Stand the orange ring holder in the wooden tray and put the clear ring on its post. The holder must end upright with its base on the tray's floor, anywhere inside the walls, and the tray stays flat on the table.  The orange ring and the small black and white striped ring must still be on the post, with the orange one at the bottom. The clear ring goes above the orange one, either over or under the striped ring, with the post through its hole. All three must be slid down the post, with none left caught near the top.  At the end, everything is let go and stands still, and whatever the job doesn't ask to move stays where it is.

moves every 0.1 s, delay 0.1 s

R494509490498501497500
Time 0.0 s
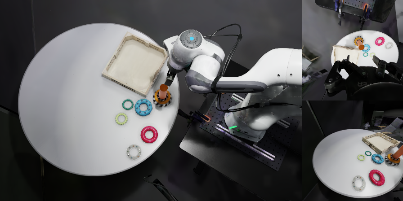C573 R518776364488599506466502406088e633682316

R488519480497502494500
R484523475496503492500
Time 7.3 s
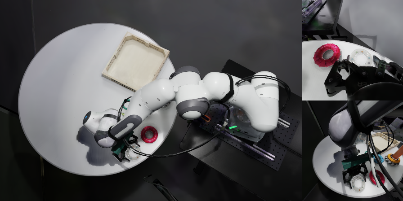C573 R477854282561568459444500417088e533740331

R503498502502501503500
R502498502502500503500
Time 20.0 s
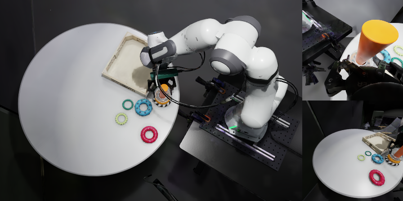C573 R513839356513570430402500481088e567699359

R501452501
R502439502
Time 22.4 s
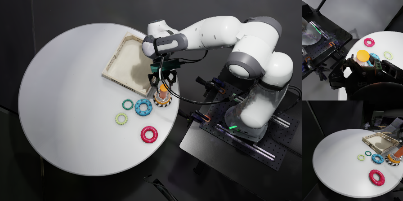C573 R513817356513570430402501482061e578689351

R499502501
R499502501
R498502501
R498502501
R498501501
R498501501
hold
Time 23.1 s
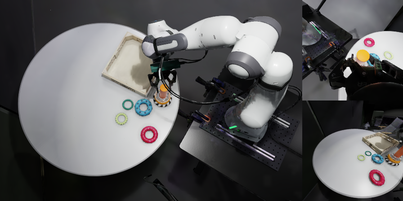C573 R513817356513570430402501482061e578689351

hold
hold
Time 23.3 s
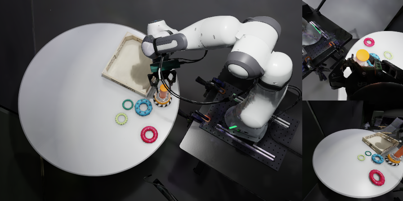C573 R513817356513570430402500482061e577690352

hold
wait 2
R501500500500500500463
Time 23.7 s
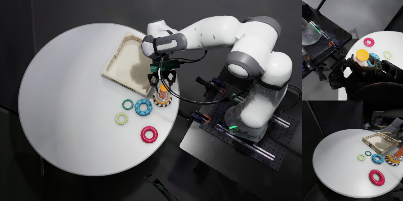C573 R512817357513571430402500482060e577690352

R501500500500500500463
R501500500500500500466
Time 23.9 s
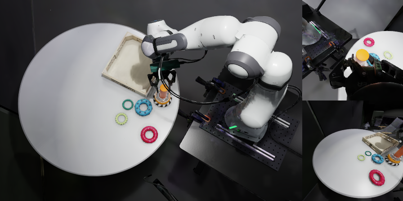C573 R512817357513571430402500482048e577690352

R501500500500500500476
R501500500500500500485
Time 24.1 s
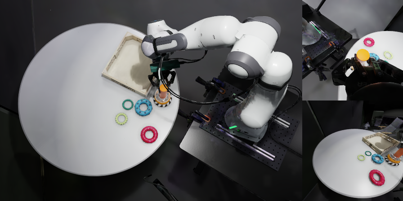C573 R512817357513571430402500482039e577690352

R501500499500500500486
R501500499500500500486
R501500499
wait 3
R501481499
R501462500
R499439502
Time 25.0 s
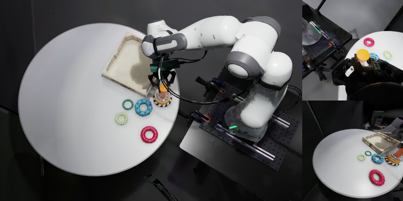C573 R513816356514570430402501482039e578689351

R496422506501502501490
R488431517501503501490
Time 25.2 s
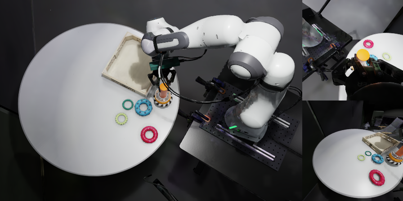C573 R512807357514569429402501482039e581687349

R482447526501503501490
R478465533
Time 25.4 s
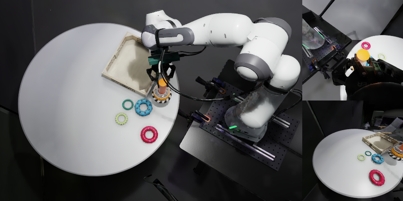C573 R509797359512571430401500484039e584686348

R474483538
R470495540499501499490
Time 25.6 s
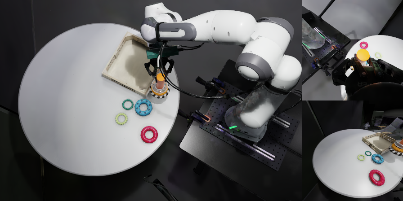C573 R507793364510571431401499485039e583686349

R467502542
R473504533
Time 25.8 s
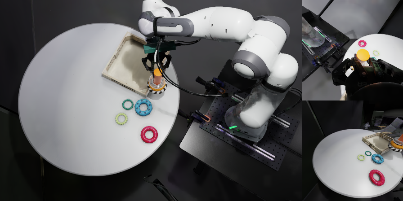C573 R502793371510571431401500486039e579689353

R472504534498501499490
R470502536
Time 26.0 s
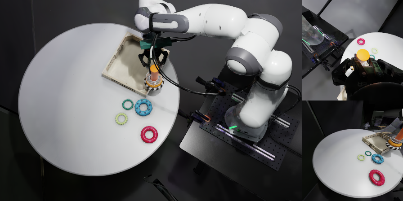C573 R499794374509571430401500486039e577692356

R467500540
R473499532
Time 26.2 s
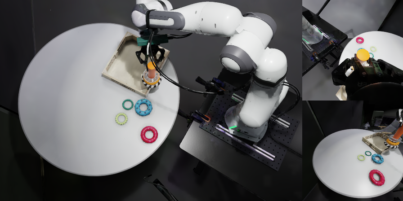C573 R494795380509571430401499487039e573696360

R472501533
R471503535499500499490
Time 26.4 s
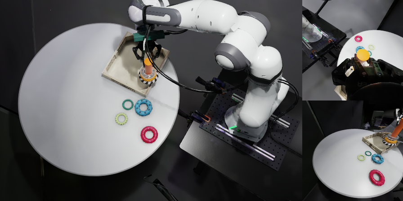C573 R492795383508571430401499488039e571698362

R467504539
R473504533
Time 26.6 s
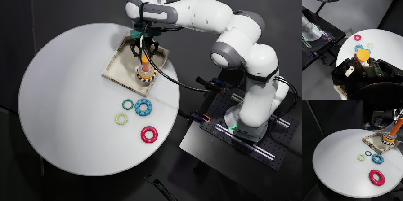C573 R488796388508571430401500488039e568702366

R476515530500501499490
R477524527
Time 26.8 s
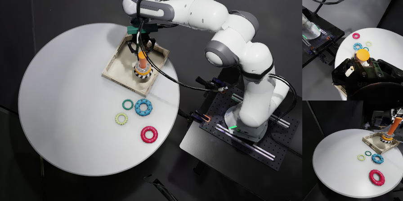C573 R484798394507571430401500489039e564708370

R478529525
R482525519
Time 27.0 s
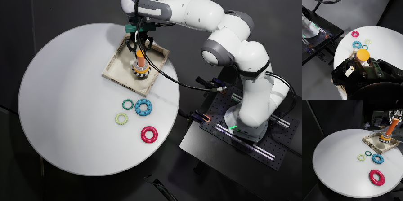C573 R482802396507571430400500490039e563712372

R486524513499500499490
R491520508
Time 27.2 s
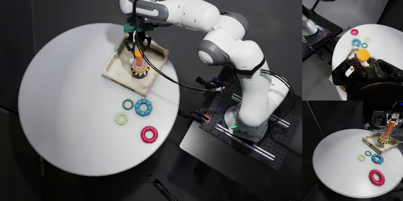C573 R480806398507571430400500490039e561716374

R493517506
R494514504
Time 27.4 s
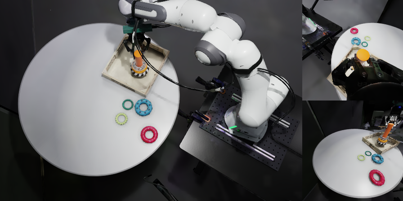C573 R480810399507570429400501491039e559719375

R494510504
R494509503
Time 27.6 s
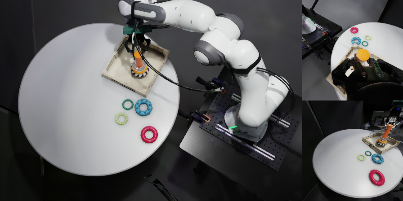C573 R480812399508569428400501491039e559720376

R494508503
R494509503
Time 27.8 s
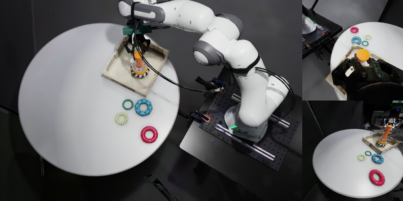C573 R480813399508569428400502491039e559721376

R494510504
R493511504
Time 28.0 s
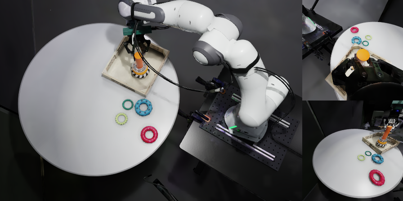C573 R481814398508569428400502491039e558721376

R493509504502500502490
R493507504502500502490
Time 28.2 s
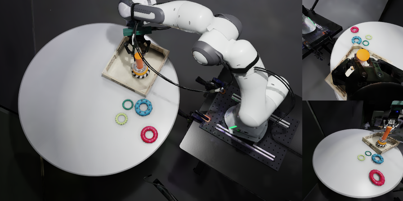C573 R481815398508569428400502491039e558722376

R493504504502500503490
R493502504502499503490
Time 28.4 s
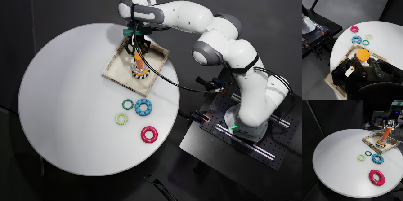C573 R481816399508569428400503491039e558722376

R493502504502499503490
R493502504502499503490
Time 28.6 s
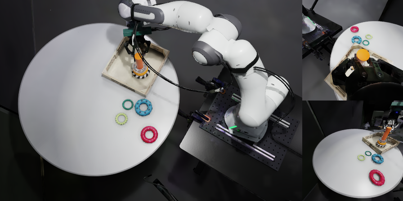C573 R480816399508569428400502491039e558722376

R493502503502499502490
R495502502
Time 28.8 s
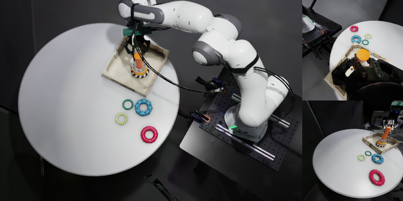C573 R479816400507570429400501491039e558722376

R497502500
R498501500
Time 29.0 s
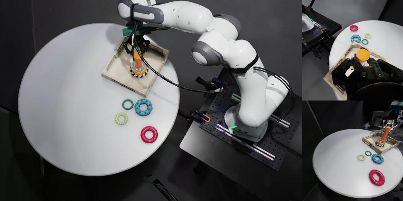C573 R479816400507570429400501491039e558722376

hold
hold
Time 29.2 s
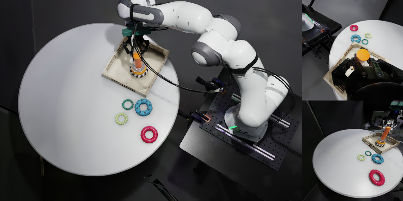C573 R479816400508571430401501490039e557722376

hold
R500501500499501500531
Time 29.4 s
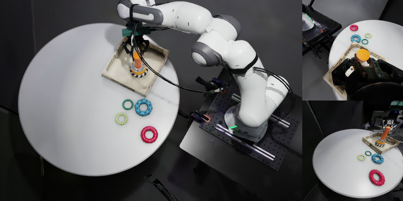C573 R479816400508571430401501490039e557722376

R500501500499501500531
R500501500499500500530
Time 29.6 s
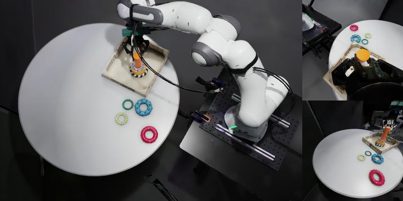C573 R479816400507571430400501490048e557723376

R500500499499500500522
R500499498500500500512
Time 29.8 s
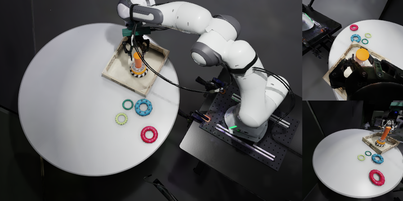C573 R479817400507571430400501490068e557723376

R501498498
R501498498
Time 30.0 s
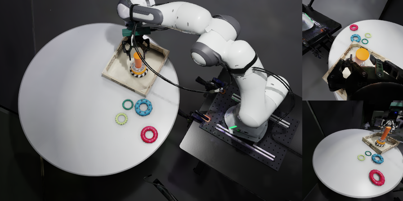C573 R479817400507571429400501490069e557723376

R501498499
R501498499
R501498499
R501498499
R501498499
R501498499
R500489508
R499481517
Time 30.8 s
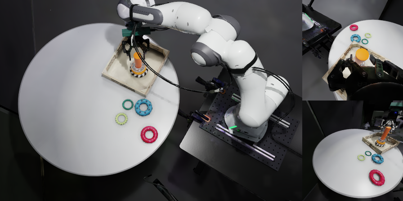C573 R478816400507571430400500490069e557723376

R499472528
R499466536
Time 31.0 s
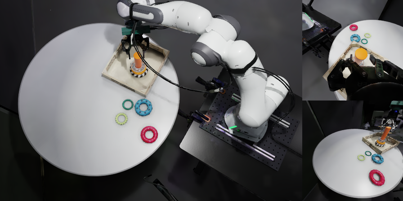C573 R478812402507571430401499490069e557723377

R499471537
R499480534
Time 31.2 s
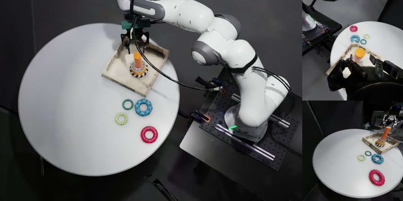C573 R478804409506571430401498490069e558726379

R499494524499501497500
R498504514499501497500
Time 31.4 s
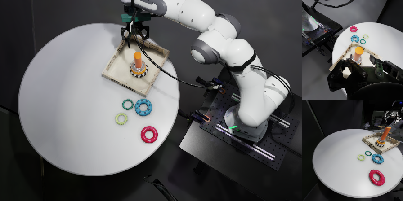C573 R478802411506571430401498490069e558728380

R498508507499501497500
R499508504499501497500
